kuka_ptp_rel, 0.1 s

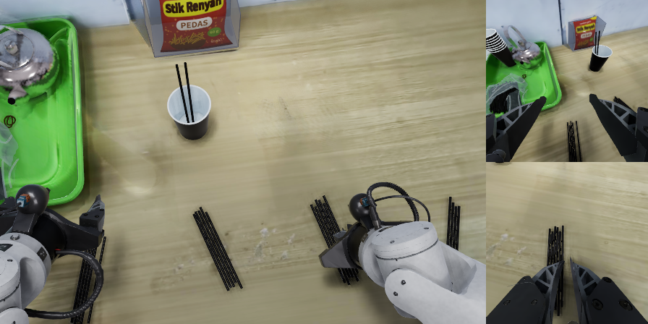R joints -82 -39 48 -113 83 46 -48, 376 -178 19, 41 9 -91, 22 -98 0, 16. L joints 39 -12 -8 -119 -90 18 28, 452 235 145, 68 -19 -71, -27 -96 1, 81. Camera 163 22 980, 35 -5 -94, -13 -99 0

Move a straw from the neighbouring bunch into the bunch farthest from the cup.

R: PTP_REL {A1 -0.05, A2 0.03, A3 -0.13, A4 0.03, A5 -0.13, A6 -0.09, A7 0.08}
R: GRIP(16.0)
L: GRIP(82.2)
